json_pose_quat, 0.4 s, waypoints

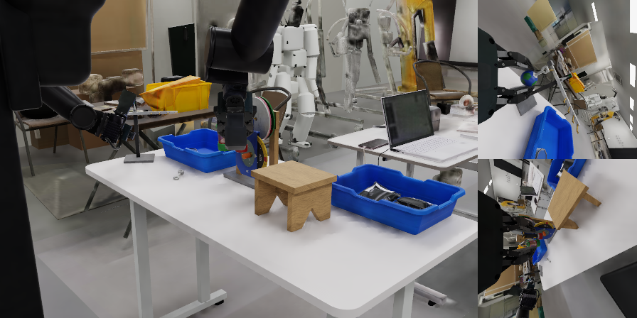R 348 -165 242, 50 58 -64, -75 66 0, 40. L 368 469 128, 55 78 -30, 67 -62 -40, 43. Camera -436 -1059 540, 64 71 -30, 75 -67 -1
{"right": {"position": [0.348, -0.165, 0.242], "rotation": [0.384, -0.376, 0.825, 0.175], "gripper": 0.040}, "left": {"position": [0.368, 0.469, 0.128], "rotation": [0.380, -0.778, -0.210, -0.453], "gripper": 0.043}}

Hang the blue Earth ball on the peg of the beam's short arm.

{"left": {"position": [0.375, 0.481, 0.132], "rotation": [0.361, -0.793, -0.190, -0.453], "gripper": 0.000}}
